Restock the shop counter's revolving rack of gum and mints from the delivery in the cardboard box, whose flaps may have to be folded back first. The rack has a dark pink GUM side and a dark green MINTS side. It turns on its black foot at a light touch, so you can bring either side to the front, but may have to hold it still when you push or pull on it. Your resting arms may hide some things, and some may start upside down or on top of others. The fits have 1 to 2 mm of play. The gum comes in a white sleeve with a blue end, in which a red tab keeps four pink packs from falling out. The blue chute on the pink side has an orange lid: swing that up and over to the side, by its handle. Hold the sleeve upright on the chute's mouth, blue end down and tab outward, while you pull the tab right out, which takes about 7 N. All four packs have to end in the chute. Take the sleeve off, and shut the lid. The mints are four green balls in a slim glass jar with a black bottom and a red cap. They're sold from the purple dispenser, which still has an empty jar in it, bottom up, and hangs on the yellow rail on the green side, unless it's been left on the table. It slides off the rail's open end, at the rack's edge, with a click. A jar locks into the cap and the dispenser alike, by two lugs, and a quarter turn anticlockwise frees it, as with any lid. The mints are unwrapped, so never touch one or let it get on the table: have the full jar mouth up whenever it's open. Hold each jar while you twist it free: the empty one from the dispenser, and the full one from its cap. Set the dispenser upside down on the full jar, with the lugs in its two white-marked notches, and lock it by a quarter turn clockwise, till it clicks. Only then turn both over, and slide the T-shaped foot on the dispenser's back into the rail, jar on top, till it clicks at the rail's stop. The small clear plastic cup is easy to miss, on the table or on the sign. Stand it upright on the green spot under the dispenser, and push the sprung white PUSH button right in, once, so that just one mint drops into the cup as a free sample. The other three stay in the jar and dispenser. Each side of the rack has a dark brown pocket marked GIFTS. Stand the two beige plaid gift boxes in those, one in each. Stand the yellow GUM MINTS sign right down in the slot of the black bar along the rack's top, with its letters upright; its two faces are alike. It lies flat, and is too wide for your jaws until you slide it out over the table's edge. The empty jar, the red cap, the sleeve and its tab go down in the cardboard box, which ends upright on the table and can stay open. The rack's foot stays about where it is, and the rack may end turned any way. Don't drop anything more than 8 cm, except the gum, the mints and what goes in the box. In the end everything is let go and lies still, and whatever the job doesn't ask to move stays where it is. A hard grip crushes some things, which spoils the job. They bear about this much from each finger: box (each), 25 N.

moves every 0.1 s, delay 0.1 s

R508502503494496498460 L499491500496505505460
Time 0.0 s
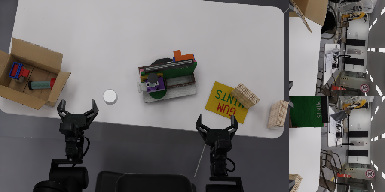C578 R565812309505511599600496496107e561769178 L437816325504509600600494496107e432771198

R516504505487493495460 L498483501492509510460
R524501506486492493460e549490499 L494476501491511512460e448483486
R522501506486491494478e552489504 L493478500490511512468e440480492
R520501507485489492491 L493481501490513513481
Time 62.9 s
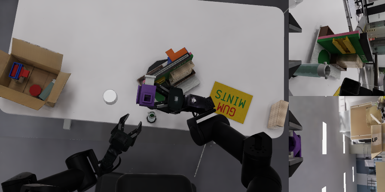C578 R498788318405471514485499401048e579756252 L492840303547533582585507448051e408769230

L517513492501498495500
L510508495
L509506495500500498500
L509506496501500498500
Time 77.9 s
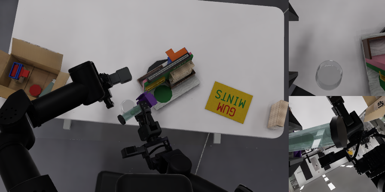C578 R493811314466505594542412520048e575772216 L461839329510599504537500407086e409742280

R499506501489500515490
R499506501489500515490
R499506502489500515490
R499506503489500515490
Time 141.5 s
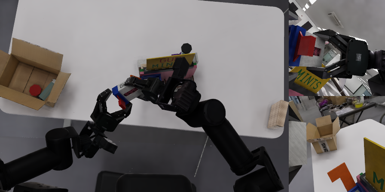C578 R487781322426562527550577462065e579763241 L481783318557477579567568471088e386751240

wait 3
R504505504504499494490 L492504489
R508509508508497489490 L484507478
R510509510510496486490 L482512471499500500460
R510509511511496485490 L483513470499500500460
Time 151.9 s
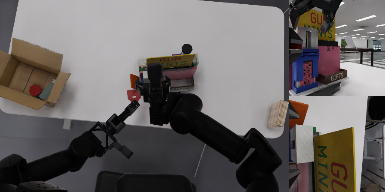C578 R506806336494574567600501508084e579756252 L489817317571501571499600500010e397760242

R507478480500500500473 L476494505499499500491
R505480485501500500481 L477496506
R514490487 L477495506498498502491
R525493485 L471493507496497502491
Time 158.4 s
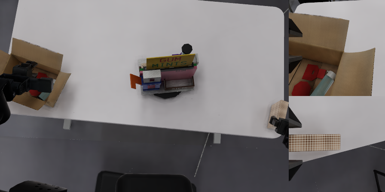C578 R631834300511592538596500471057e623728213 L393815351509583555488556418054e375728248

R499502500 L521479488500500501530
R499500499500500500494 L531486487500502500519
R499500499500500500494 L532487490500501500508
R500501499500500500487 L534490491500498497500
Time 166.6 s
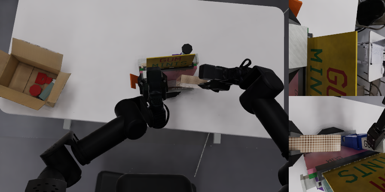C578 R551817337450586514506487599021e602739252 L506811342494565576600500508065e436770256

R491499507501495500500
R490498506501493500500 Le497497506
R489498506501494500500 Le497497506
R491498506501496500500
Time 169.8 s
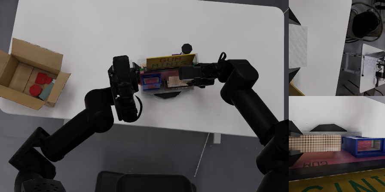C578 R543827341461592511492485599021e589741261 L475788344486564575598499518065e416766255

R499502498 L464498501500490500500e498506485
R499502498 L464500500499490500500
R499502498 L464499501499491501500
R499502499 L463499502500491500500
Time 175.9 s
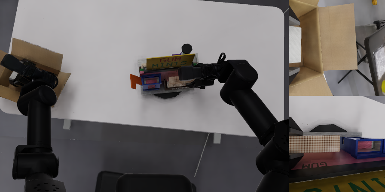C578 R542828341461592510492485599032e588741261 L369831354433566533544500590074e417766256

L498464499
L498477499
R506486498 L505469497
R512472497 L512456492
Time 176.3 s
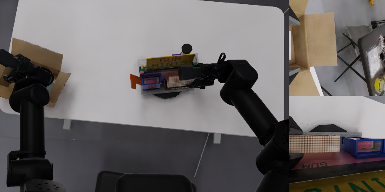C578 R542826340461592510491486599033e591740260 L370819352433567532544501590074e414767251

R514462499501502501494 L521448491
R510459498502504502494 L529454486
R494464495503508505487 L521476491
R482471493504511507487 L506494498e511505497
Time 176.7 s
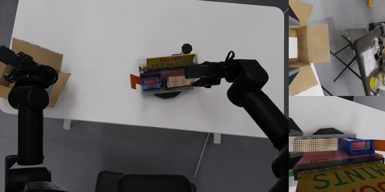C578 R545811339459590515499483599025e599737255 L379800349432566533544500590074e413768247

R484485492502506505487 L500502498e512505500
R483490490501507505489 L502501500
R478487490502513508491 L501499501
R470488484503513510494 L500499501
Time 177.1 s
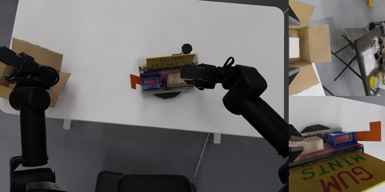C578 R535805336453585525515480597006e603738250 L378801348432566533544500590074e416769246

R471493482503513509495
R470498481502514509500
R469501481502514510500e490530478 Le508503501
R467505481503513510500e486533476 Le509503501
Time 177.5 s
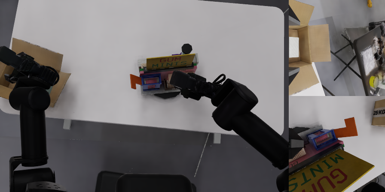C578 R523802331450576541538477590000e601746243 L378801348432566533544501590074e416769246

R466509480502514510500
R467511480501513510504
R467512481502513510500
R469514483502514510500
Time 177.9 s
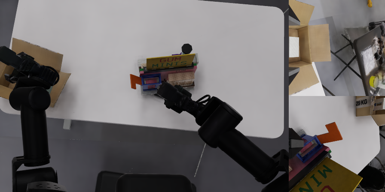C578 R510806326450567556559478578000e593759233 L378801348433566533544500590074e417770246

R467515483501514511500
R467516486502514511500
R467517488502514511500
R467518490501514511500
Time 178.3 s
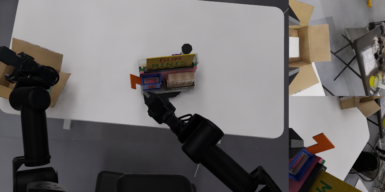C578 R497811322454556569576485563000e580769223 L378801348433566533544500590074e418770246

R467517494502515511500
R467515498502516510500
R466514499502515510500
R471508509502512509500 Le506502501
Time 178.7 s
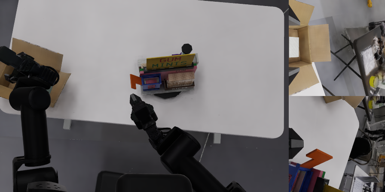C578 R485815323464545582590494542000e564774217 L378801348433566533544500590074e418770246

R478507517501509507500 Le506502501
R493500522500505504500e490497522
R503495523e506495527
R518484519
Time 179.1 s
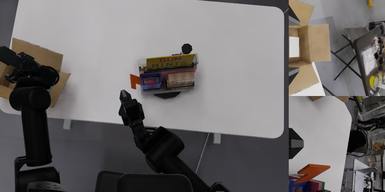C578 R480817330468543585594501535000e557775220 L378801348433566533544500590074e419770246

R525479510
R532481506
R534485505e533494503
R537494505e533493502
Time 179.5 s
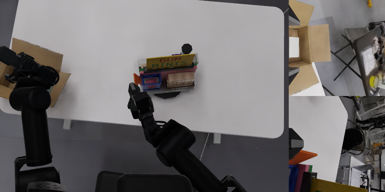C578 R491810332468543585594502535000e566773222 L378801348433566533544500590074e419770246

R538498507
R536506506
R534514505
R529524503
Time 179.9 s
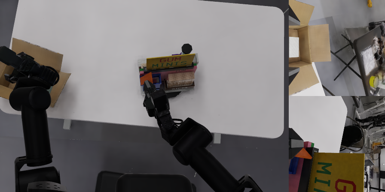C578 R505812334468542585594501535000e575772221 L378801348433566533544500590074e419770246

R525528502
R516524501
R509518500
R504497499
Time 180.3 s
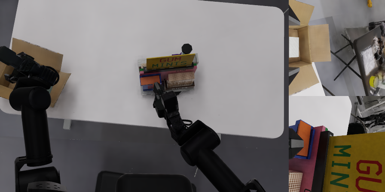C578 R511820334468542585594500535000e578771220 L378801348433566533544500590074e419770246

R501480497
R506474491501500500540
R509477483501500499540
R507491486500500499540
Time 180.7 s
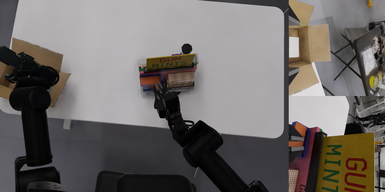C578 R512811330469542585594500535030e581770218 L378801348433566533544500590074e419770246

R506493487500500500530
R508491485499500500518
R508491485499500500508
R505495492
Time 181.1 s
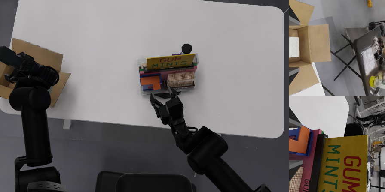C578 R514807325468542585594500535059e586769213 L378801348433566533544500590074e419770246

R504497493
R505496492
R505496492
R504497493
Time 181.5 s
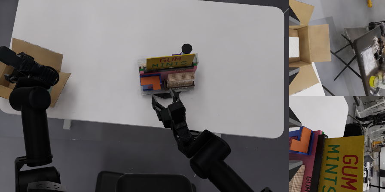C578 R515806322468542585594500535059e588768211 L378801348433566533544500590074e419770246

R504497494
R504498494
R504498494
R504498495
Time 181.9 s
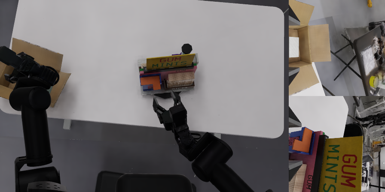C578 R516804320468542585594500535059e589767209 L378801348433566533544500590074e419770246

R503499498
R502501499
hold
hold
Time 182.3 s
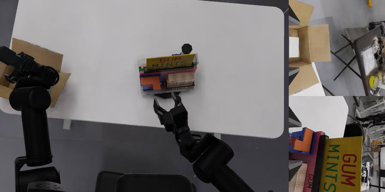C578 R516804319468542585594500535059e590766209 L378801348433566533544500590074e419770246

hold
hold
hold
hold
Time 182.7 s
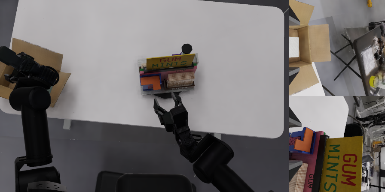C578 R516804319469542585594500535059e590766208 L378801348433566533544500590074e419770246

hold
hold
hold
hold
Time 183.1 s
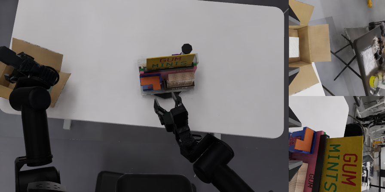C578 R516804319469542585594500535059e590766208 L378801348433566533544500590074e419770246

hold
hold
hold
hold
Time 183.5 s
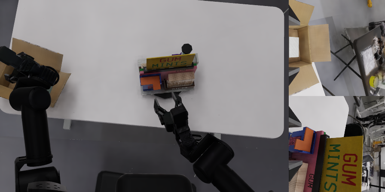C578 R516804319469542585594500535059e590766208 L378801348433566533544500590074e419770246

done
